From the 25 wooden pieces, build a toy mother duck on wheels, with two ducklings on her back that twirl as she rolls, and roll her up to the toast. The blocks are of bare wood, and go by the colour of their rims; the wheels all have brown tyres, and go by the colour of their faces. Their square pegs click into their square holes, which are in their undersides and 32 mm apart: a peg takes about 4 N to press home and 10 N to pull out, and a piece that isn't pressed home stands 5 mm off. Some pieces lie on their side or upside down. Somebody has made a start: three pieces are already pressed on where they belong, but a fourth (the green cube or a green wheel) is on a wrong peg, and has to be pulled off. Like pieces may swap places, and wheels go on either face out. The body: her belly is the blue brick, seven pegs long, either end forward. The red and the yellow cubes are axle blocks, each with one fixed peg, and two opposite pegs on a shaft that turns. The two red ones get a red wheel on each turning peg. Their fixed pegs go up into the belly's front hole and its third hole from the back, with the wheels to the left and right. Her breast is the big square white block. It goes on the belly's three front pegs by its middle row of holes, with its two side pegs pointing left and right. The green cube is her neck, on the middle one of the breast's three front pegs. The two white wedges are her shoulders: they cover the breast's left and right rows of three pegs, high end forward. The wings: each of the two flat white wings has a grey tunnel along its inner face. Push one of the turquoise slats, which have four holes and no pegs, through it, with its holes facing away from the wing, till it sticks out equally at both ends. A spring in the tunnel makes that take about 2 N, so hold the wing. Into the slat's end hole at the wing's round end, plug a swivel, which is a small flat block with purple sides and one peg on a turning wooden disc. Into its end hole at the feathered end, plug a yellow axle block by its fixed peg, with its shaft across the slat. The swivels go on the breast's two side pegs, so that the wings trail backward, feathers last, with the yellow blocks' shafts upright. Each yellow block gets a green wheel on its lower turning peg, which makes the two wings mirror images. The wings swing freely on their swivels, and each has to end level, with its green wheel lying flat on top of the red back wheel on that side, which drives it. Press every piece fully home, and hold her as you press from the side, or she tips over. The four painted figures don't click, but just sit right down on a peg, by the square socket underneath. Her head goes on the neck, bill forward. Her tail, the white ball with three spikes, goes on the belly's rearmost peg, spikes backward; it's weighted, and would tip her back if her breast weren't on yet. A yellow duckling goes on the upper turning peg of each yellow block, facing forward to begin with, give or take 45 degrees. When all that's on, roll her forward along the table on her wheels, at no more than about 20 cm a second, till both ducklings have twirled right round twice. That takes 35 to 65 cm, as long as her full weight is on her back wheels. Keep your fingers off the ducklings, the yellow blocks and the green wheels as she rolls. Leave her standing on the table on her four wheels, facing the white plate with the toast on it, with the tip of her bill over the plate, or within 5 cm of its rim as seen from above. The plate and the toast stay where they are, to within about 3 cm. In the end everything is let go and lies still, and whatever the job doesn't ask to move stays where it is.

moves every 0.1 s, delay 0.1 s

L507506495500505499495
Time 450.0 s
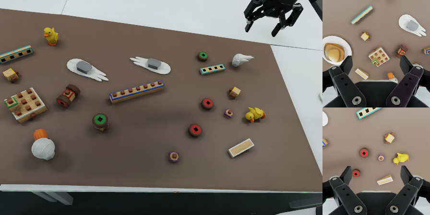C556 R597600390500600496600499496087e605541274 L402597391501600497600499508088e403544274

L513511491500511498495
L529525479500523497489
L543535469501533495494
L555543457502542493491
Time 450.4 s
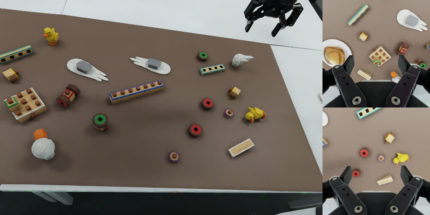C556 R597600390500600496600499496087e605541274 L408603389502600495599498490078e404543272

L560547449502546491500
L560548445503548491500
L559549444504548491500
L559549445505548490500
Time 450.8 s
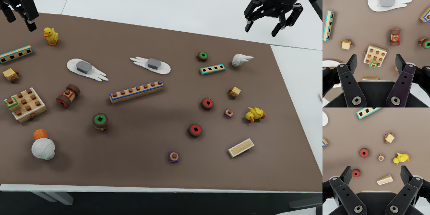C556 R597600390500600496600499496087e605541274 L427618377507600493582490444074e406541263

L559549446506548490500
L558549447506548490500
L557548448507548490500
L557548449507548489500
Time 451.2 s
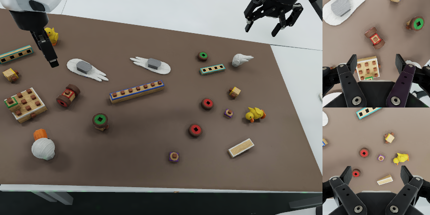C556 R597600390500600496600499496087e605541274 L445634363512599491542487410074e407540256

L557547450508548489500
L557547451509548489500
L557547452509547488500
L551540457508542489500
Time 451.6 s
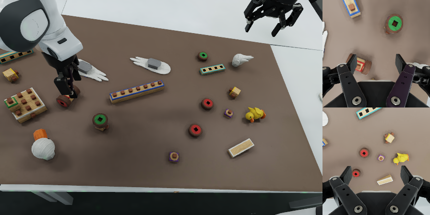C556 R597600390500600496600499496087e605541274 L463650349518598490492491401074e408540253

L543535463507536491500
L530525477506524493500
L520518487504515495500
L513516495502508496500
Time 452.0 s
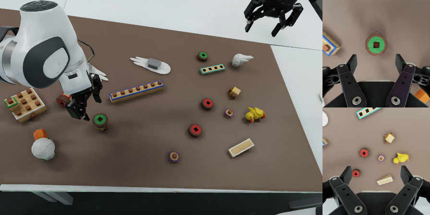C556 R597600390500600496600499496087e605541274 L474659339521597490462498408074e409540253

L510516498501504497500
L509516499501502497500
L509515498
L509510498
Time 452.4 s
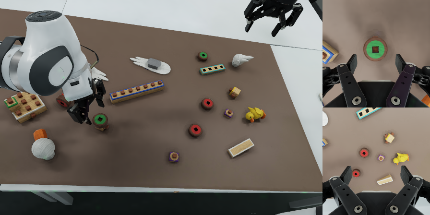C556 R597600390500600496600499496087e605541274 L475664339522597490459499409074e410540255

L508505498
L507502499
L506500499
L506500499
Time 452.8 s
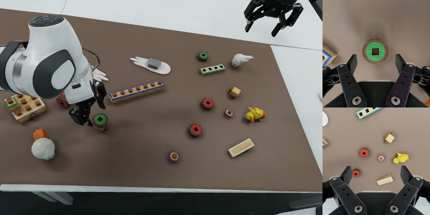C556 R597600390500600496600499496087e605541274 L475665339522597489459499409074e411540256

L506500499
L504501499
L503501499
hold
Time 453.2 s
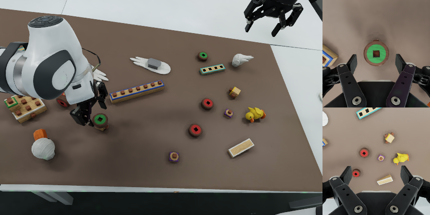C556 R597600390500600496600499496087e605541274 L476665338524597490458501409074e411540256

hold
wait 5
L501506500
L502510499
L502511499
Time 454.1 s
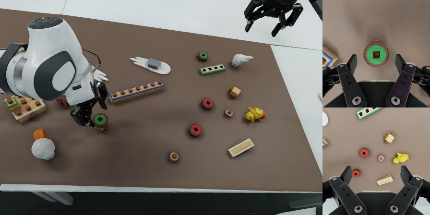C556 R597600390500600496600499496087e605541274 L477666338524597490458501409074e411541257

L503512498
L503511499
L503511499
L503510499
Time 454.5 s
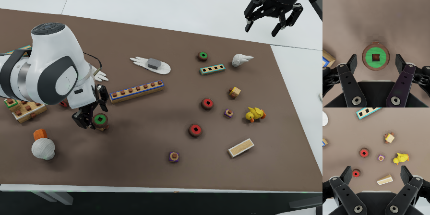C556 R597600390500600496600499496087e605541274 L477669338524597490458501409074e412541259

L503510499
L503509499
L502506499
L501504500
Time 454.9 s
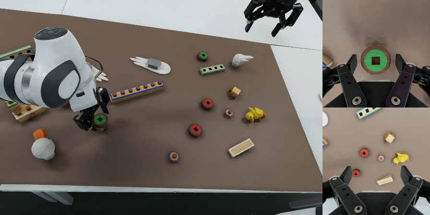C556 R597600390500600496600499496087e605541274 L478671337524597490458501409074e413541260

hold
hold
hold
hold
L501500500500499500460
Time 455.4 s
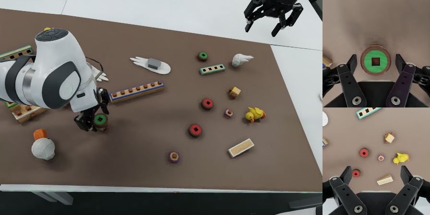C556 R597600390500600496600499496087e605541274 L478672337524597490458501409074e413541261

L501500500499499500460
L501500500499499500460
L500500500500500501460
L500501500500500501460
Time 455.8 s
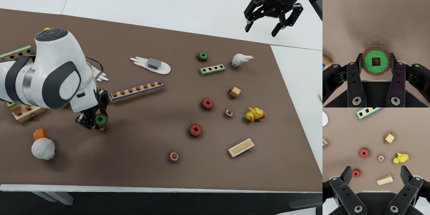C556 R597600390500600496600499496087e605541274 L478672338524597490459501409052e413541261

L500501500500500501460
L500501500500500501460
hold
hold
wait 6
